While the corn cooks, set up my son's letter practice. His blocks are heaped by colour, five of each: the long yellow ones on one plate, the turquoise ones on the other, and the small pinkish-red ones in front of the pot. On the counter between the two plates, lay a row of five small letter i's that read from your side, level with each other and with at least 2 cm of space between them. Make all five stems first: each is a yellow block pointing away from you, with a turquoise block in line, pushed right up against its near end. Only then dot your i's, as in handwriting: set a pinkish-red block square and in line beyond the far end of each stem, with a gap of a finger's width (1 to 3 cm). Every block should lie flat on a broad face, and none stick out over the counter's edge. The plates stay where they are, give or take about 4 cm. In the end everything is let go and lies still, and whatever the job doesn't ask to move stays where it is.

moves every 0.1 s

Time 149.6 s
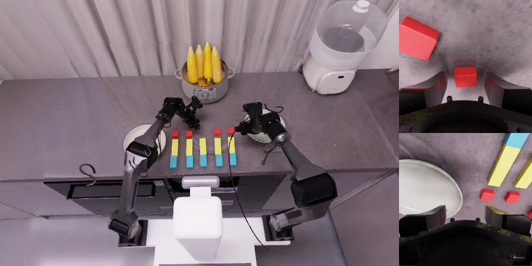C556 R546703390493587549401501484060 L485726417534590526446496584046

R499508501 L507489492499500496460
R499505501 L506489492499500497462
R499504500 L506488492499500497472
R499504500 L506488492499500497472
R499504500 L505488492499500497472
R499503500 L506488492499500497490
R499504500 L505488492499500497490
R499504500 L505477492500500497490
R499503500 L504465492502500496490
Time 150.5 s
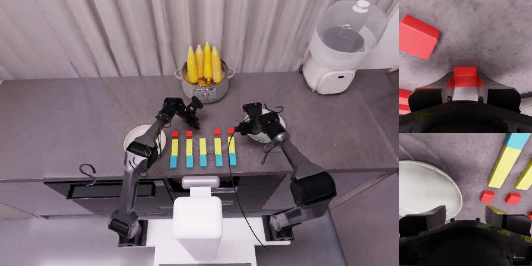C556 R546704390493587548401501484060 L485726417534590526446496584029

R499504500 L504462489501491497490
R499504500 L505461487501482498490
R499503500 L508465481499474499490
R499503500 L510472476497470499490
R499504500 L510478475497468498490
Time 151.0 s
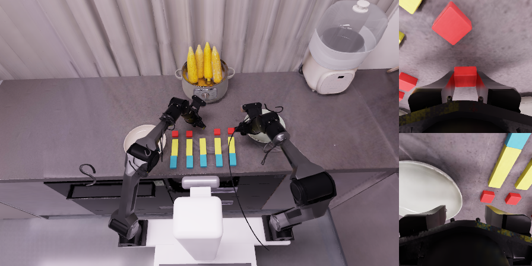C556 R546704390493587548401501484060 L488722413524592531424497565029

R499504500 L508481476497467498490
R499504500 L506480481500472497490
R499504500 L503479484501477497490
R499503500 L500479489502486498490
R499503500 L498479494503492498490
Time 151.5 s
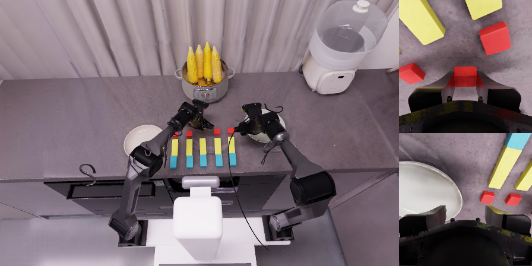C556 R546704390494588548401501484060 L491722407513593534408499538029

L497480496503497499490
L497480496503499499490
L497480496503500499490
L497480496503500499490
L497479496503500499490
L498479496503500499490
L498479496503500499490
L497479496503500499490
L498479496503500499490
L498479496503500499490
L498479496503500499490
L498479496503500499490
L498479496503500499490
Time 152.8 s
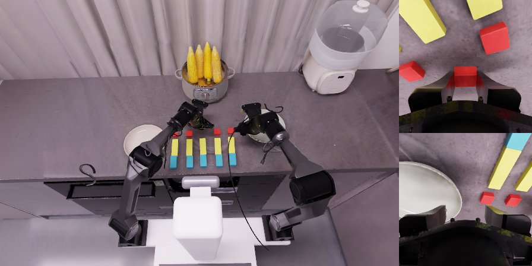C556 R545705390494588547401501484060 L491720407514592536407500537029

L498483497
L498491497
L498499497
L498502497
L498501498
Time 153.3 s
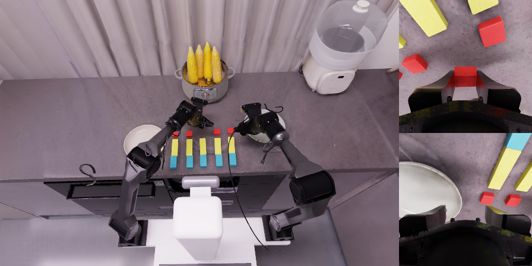C556 R545705390494588547401501484060 L491716407515592537407500537029

L499500498
L499500498
L499500498
L499500498
L499500498
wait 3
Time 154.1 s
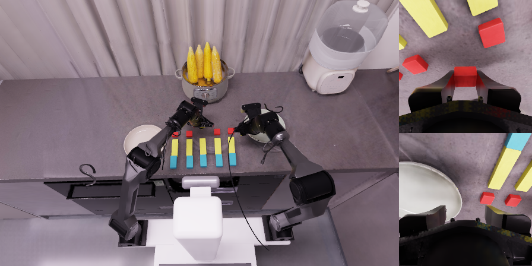C556 R545705390494588547401501484060 L491716406514592537407499537029

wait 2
L501501498500494500490
L502502495500489500490
L505502491501481499490
L506503489501475498490
L506509489502473499490
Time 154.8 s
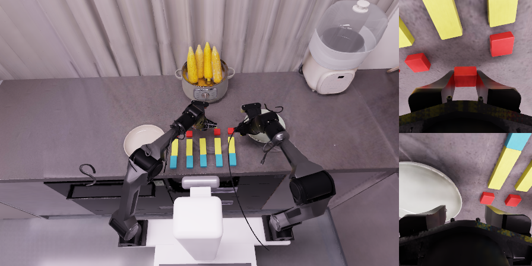C556 R545705390494588547401501484060 L493717403507591540401500516029

L504516490503472500490
L500525495501481502490
L496533499499490504490
L494533503499497505490
L495529504499500504490
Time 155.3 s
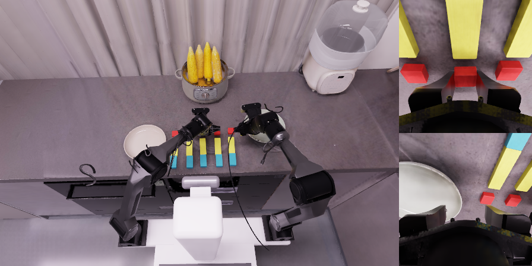C556 R545705390494588547401501484060 L494724400497591541400499496029

L496519505500500503515
L497512505501500502515
L496509505501500502513
L496508504
L496508503
